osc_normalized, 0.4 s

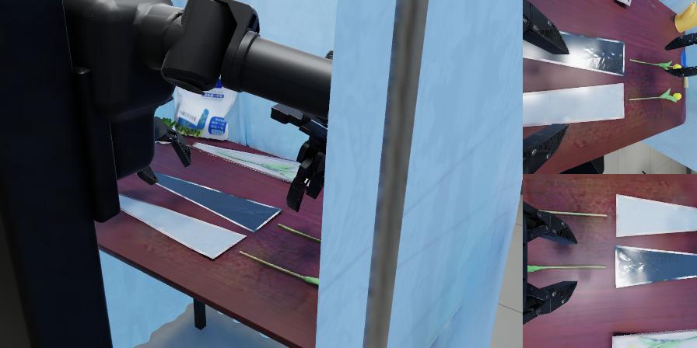R 346 -195 98, -1 25 -97, 100 1 -1, 67. L 249 103 91, 0 -63 -77, -100 0 0, 108. Camera -709 -875 831, 70 53 -47, 60 -80 0

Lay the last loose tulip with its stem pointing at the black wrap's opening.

[0.000, 0.002, 0.118, 0.003, -0.006, 0.000, -1.00, 0.000, 0.000, 0.000, 0.000, 0.000, 0.000, -1.00]
